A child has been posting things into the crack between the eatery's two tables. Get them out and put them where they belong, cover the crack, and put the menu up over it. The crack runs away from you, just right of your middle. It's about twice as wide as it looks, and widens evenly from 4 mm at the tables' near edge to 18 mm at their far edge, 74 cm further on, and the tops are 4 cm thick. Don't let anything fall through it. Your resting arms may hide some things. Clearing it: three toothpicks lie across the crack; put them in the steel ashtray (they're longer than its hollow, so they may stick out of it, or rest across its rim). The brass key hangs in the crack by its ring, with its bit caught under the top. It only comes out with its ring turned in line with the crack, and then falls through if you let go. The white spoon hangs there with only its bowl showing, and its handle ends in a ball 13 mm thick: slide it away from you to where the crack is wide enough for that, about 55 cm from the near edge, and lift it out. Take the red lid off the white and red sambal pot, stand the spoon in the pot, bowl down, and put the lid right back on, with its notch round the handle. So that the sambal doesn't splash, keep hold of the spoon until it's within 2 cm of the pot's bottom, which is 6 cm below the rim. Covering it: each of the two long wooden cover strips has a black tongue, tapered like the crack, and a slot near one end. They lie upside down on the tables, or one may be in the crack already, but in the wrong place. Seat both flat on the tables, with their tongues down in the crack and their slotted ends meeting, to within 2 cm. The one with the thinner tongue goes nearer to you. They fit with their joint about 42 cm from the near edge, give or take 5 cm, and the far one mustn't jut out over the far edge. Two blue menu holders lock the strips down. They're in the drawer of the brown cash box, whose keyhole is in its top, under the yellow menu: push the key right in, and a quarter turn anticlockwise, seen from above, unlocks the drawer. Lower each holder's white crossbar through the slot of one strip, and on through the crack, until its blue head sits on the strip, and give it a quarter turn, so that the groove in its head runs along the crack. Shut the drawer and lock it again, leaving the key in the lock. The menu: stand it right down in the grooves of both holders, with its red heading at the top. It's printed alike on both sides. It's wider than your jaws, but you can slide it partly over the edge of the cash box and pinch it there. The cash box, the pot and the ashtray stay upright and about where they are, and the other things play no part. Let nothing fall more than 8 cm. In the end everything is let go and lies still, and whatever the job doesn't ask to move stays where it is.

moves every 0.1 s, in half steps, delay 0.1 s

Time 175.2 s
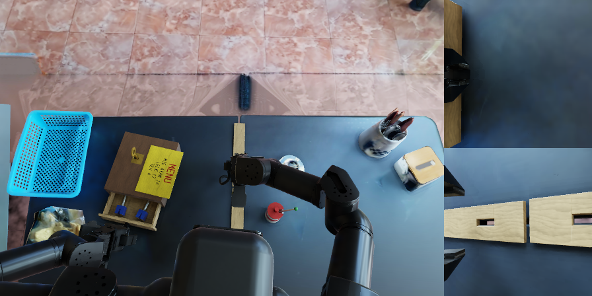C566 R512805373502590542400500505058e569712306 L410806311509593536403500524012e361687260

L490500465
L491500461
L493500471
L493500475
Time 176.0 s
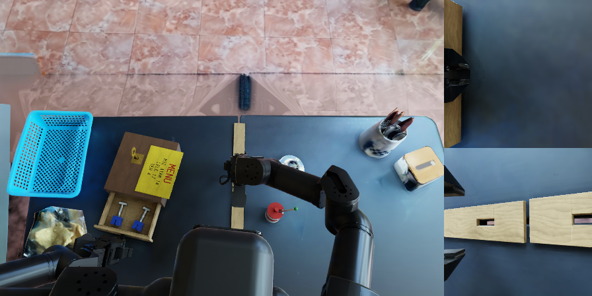C566 R512805373502590542400500505058e569712306 L408806302509593536403500524012e360684255

L496500480
L498500486
L499500492
L499500496
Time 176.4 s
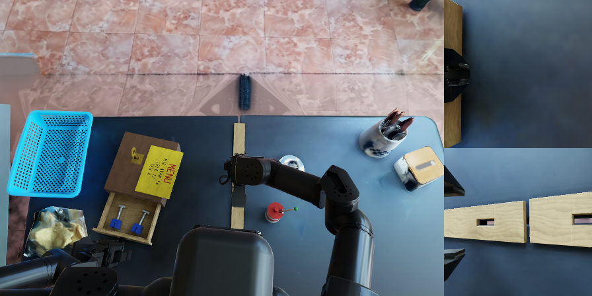C566 R512805373502590542400500505058e570712305 L407806300509593536403500524012e360683254

L499500496
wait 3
R503498483 L500500498500500500514
R506496464502496502500 L500500498500500500513
R508496442502494502500 L500500498500500500511
R509500425502494502500
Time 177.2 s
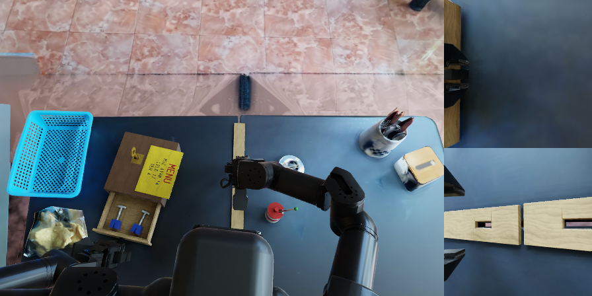C566 R513804367501590544400500503058e575712303 L407806299509593536403500524023e360683254

R505500426503492504500
R507500426503492504500 L500486502
R509498425502494502500 L500470502498500500500
R505500448 L501456506485500505500
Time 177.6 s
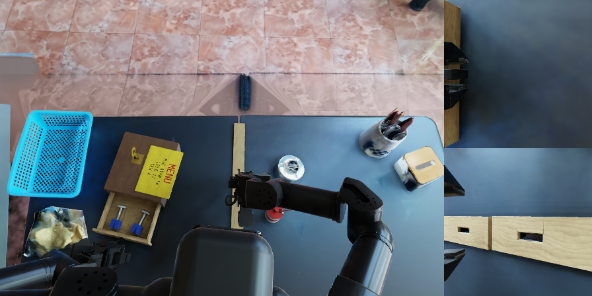C566 R515803354498588547400498499058e583713298 L406804297509594534403500524024e360682253

R500504476 L504448511473500507500
L504434532477500506500
Re499492506 L500426543483500505500
Re499492506 L499448537492500503500
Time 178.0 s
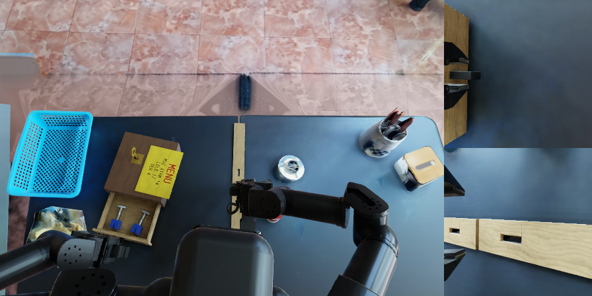C566 R515803351498589546400498499058e586713297 L407793298505599514403501524024e360679253

L495466554498500502500
R494498499 L491474563496498503500
R494498499 L490474569
L490494569500498502500
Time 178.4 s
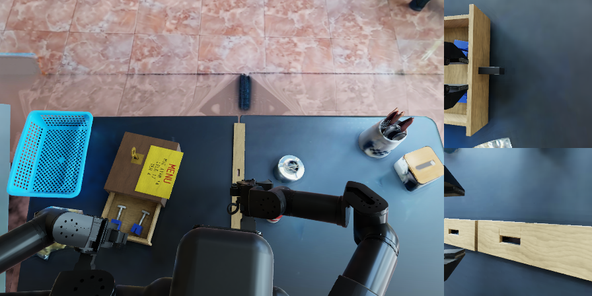C566 R515803351498589546400498499058e586712297 L406787308503599512403501523024e360681258

L492512567496498503500
L490514569
L490510555498498502500
L492508544
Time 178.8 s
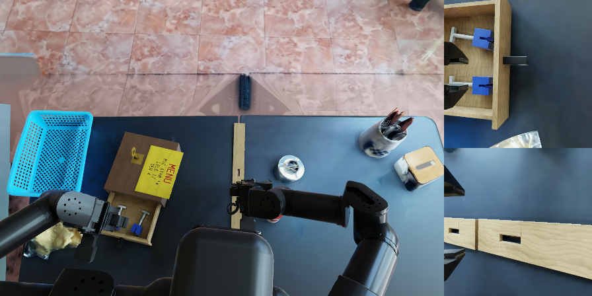C566 R515803351498589546400498498058e586712297 L405790318502600509403500523024e362685266

L495506540498500500500
L496504533
L499502531
L498502525
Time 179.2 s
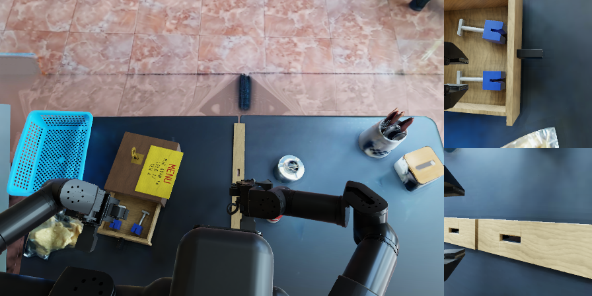C566 R515803351498589546400498498058e586712297 L404791324502600507403500523024e363687271

L500500520
L499500518500498502500
L499500518
L499500518
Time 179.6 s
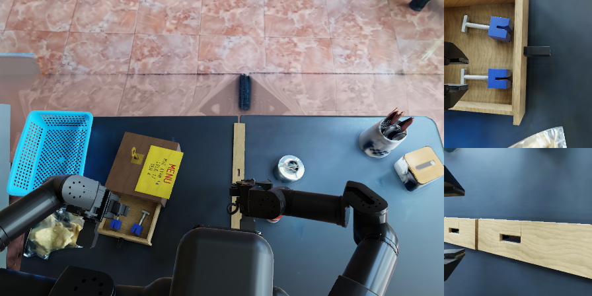C566 R515803351497589546400498498058e586712297 L404792326501600507403500522024e364688273

L497500519
L501498514
L500496510
L501496508
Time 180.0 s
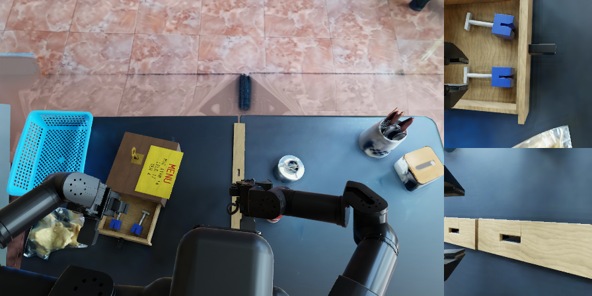C566 R515803351497589546400498498058e586712297 L404792327501600507402500522024e364689275

L501498508
L501498508
L501498506
L501498506
L501496506
L499496506
L501498508
L501498508
L501498506
L501496506
L501496506
L499498506
L499498506
L501498506
L501496506
L501496506
L501498506
L499498506
L499498506
L501496506
L501496506
L501498506
L499506506
L497514507500502500500
L497532505500504500500
L496544503500506500500
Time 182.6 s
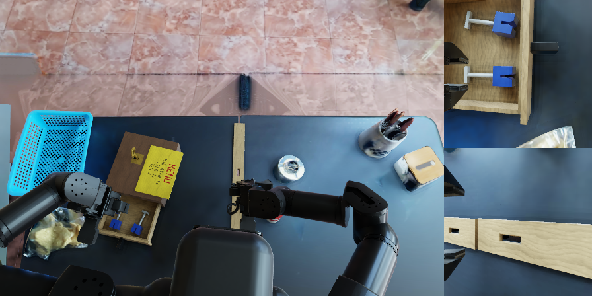C566 R515803351497589546400498498058e586712297 L403795328502600507403500524024e365690276

L498532500
L498526502
L499526504
L500528502
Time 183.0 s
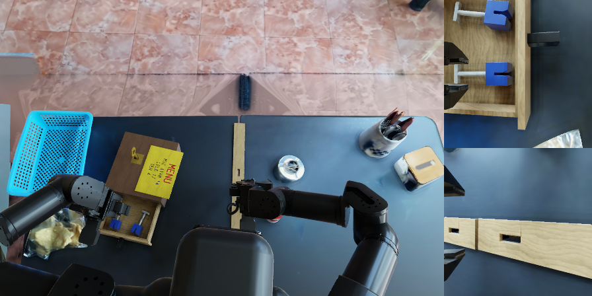C566 R515803351497589546400498498058e586712297 L403802328502600507403500526024e366692277

L500522502
L501518504
L500516502
L501516504
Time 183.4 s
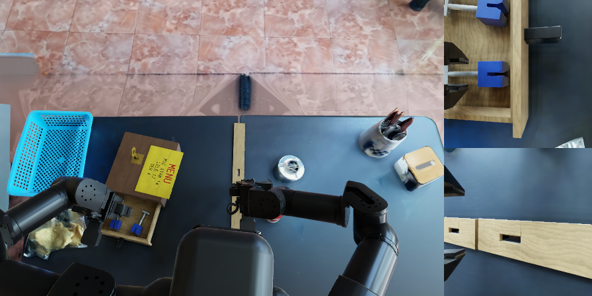C566 R515803351497589546400498498058e586712297 L403805328502600507403500525024e367694279

L501516504
L501516504
L500510502
L500502502
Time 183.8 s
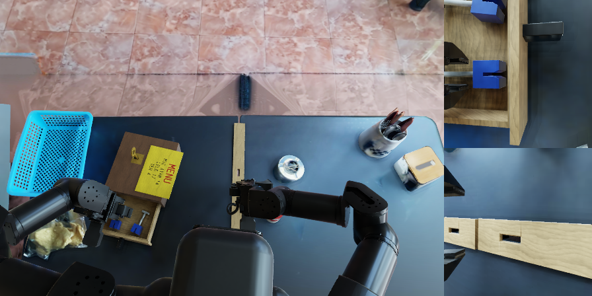C566 R515803351497589546400498498058e586712297 L403808328502600507403500525024e367695280

L501500504
L501500506
L501500504
L501500504
L501500504
L501500504
L501500504
L501500504
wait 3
L500498502500500500476
L500498500500500500476
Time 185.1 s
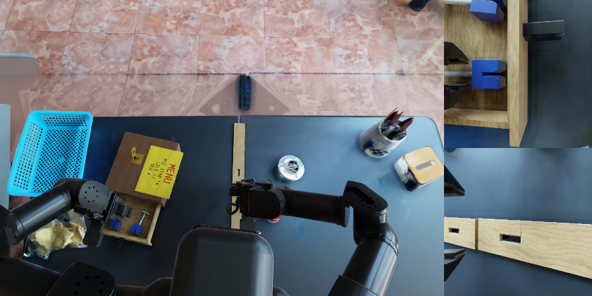C566 R515803351497589546400498498058e586712297 L403808328502600507403500525015e367695280

L500500500500500500486
L500500500500500500495
L500498500500500500495
L500498500500500500495
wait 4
R506482499505502505489 L500476500
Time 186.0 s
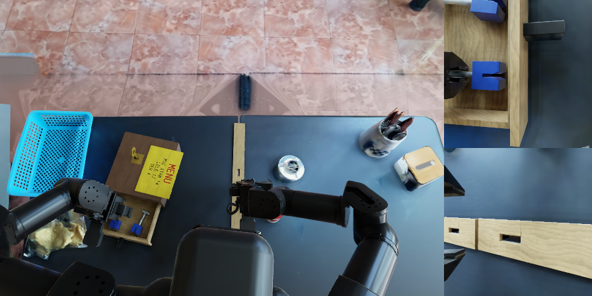C566 R515803351497589546400498498058e587712296 L403808328502600507403500525006e367694279

R511464496508506509489 L500452500
R525434493515512516492 L509420506500498498495
R529410491520514523500 L518400509497496494495
R534402486521516525500 L544404518492488487495
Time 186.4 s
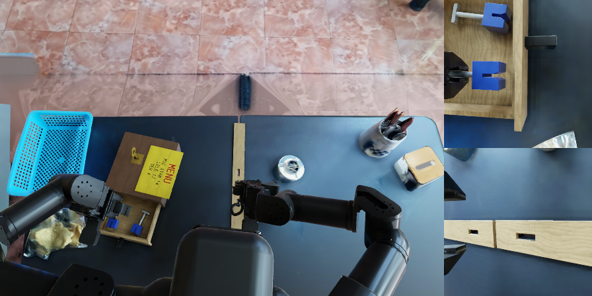C566 R519788350491581557401485505049e597709289 L406792328504600503403504522006e366691279

R534400484521516525500 L563416525487480482495
R530412484518514523500 L576428529482476481495
R526424487516512520500 L574432529482474481495
R515458491508508511500 L572450526482478481495
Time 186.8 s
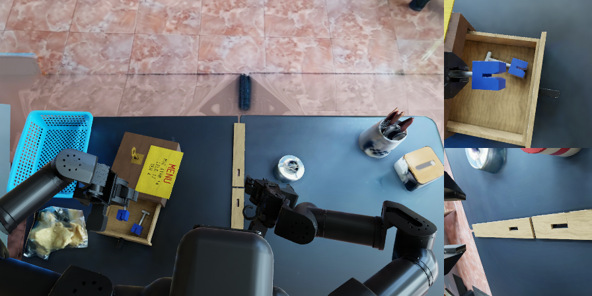C566 R524773348486572568405471511049e606705281 L420779331517598493402518506006e367689282

R505486495 L565466525485480482495
L555480521487482486495
L554494519488482488495
R504502499 L562504519485482486495
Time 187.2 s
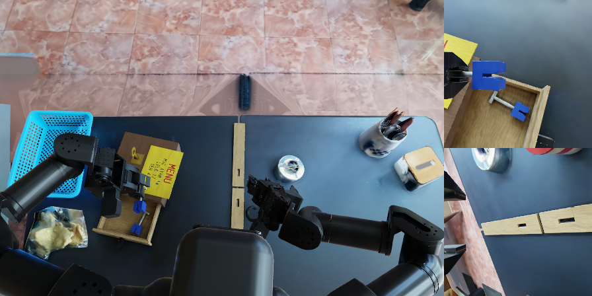C566 R525771348485572568406469512049e608704279 L432773335530594486405529491006e371691288

L564508517485484486495
L562516515484484489495
L564518517483482487495
L564518517485482486495e529512535
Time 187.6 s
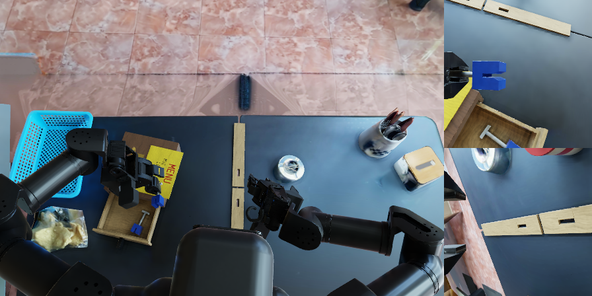C566 R525771348486572568406469512049e608704279 L447775339542589481410537476006e376694295

L564518517485482486495e530512533
L566518518485482486495
L566516518485482486495
L564520515483482487495
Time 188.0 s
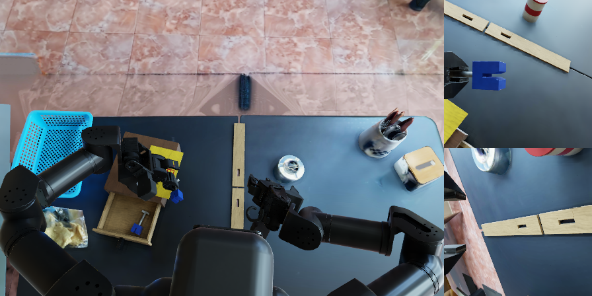C566 R525771348486572568406469512049e608704279 L460777343554582478418543461006e383698301

L566518516483482487495
L564518519485482486495
L566518518485482486495
L569518520485482486495
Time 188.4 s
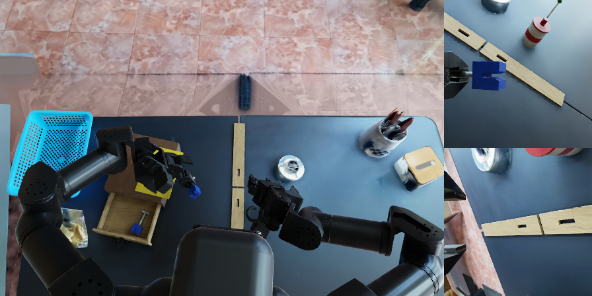C566 R525771348486572568406469512049e608704279 L474780346564573477429546447006e390704306

L568516518485482486495
L566516518485482486495
L567516520485482484495
L567516520485482484495
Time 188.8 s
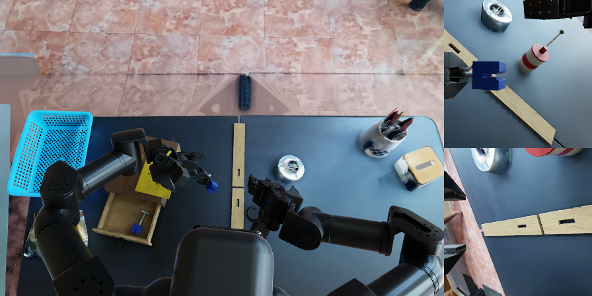C566 R525771348486572568406469512049e608704279 L489782350575563478441547434006e398710309

L565516521485482486495
L567516520485482486495
L567516520485482486495
L567518520485482486495
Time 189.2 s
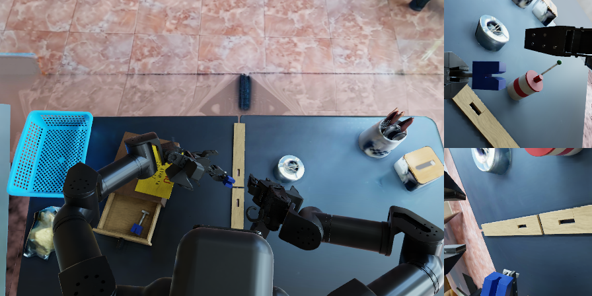C566 R525771348486572568406469512049e608704279 L503785354583553481455545423006e409717310

L562516519485482486495
L554514517488484488495
L539512513490488492495
L532510510493490493495
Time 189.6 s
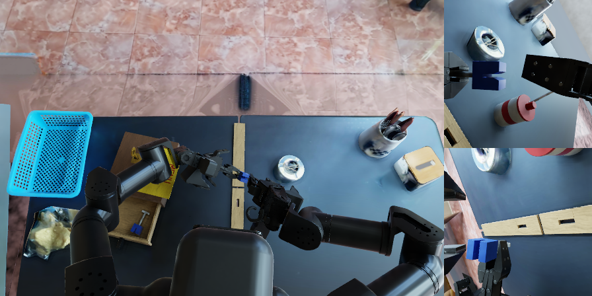C566 R525771348486572568406469512049e608704279 L515787357589544487467541415006e419723310

L526508509495492493495
L524506508495494495495
L518506507495494497495
L515504505495496497495
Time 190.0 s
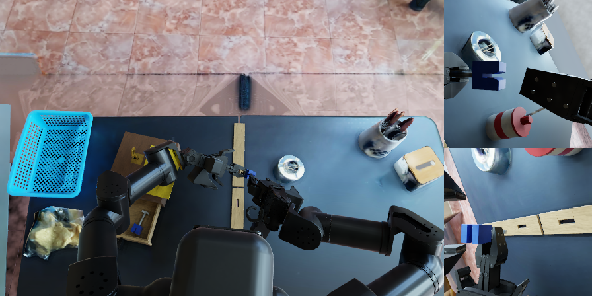C566 R525771348486572568406469512049e608704279 L519788358591540489472539413006e424725309

L513506504495496497495
L511504502
L509504503498496498495
L511502502
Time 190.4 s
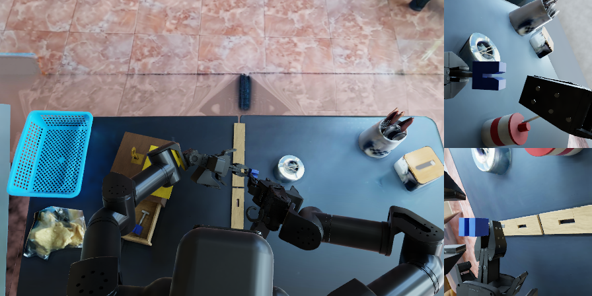C566 R525771348486572568406469512049e608704279 L521788359592539490474538411006e427726309

L513504502497496496495
L509502503
L502502500
hold
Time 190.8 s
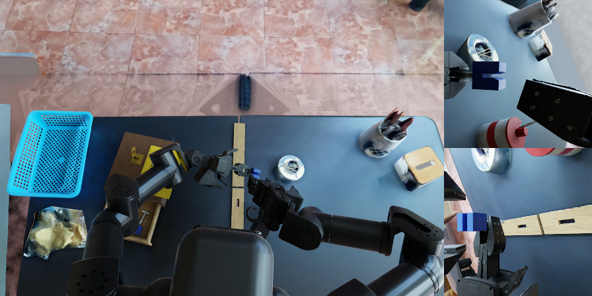C566 R525771348486572568406469512049e608704279 L522789359592537491476537410006e429727308

hold
hold
hold
R499506508
R499514516498498500500
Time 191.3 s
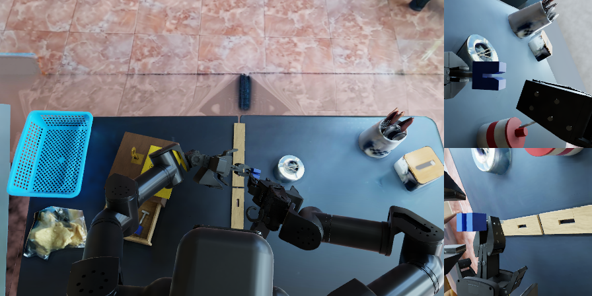C566 R525771348485571569406469512049e608705279 L522789359592537491476537410006e429727308

R496522523496498499500
R497522527
R494518525498500500500
R497514519
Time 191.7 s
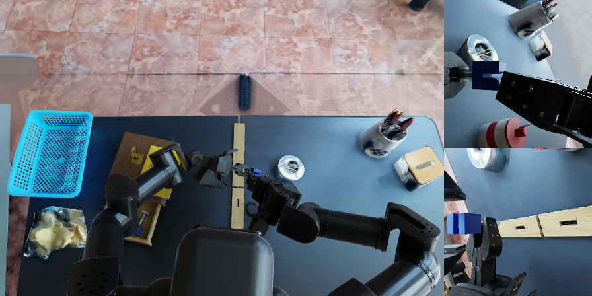C566 R525776352485573566406469512049e606705281 L522789359592537491476537410006e429727308

R497510517
R496510513
R496508511
R496508509
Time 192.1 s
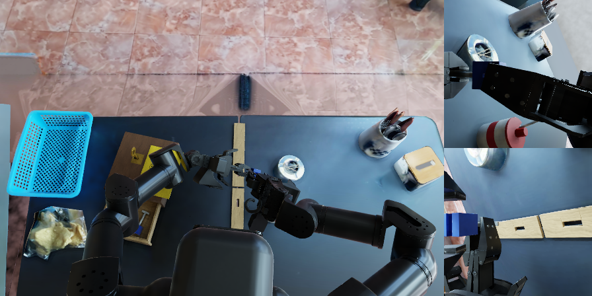C566 R524778355485573567406469513049e604706283 L522789359592537491476537410006e429727308

R495508507
R495510507
R497510507
R498506502
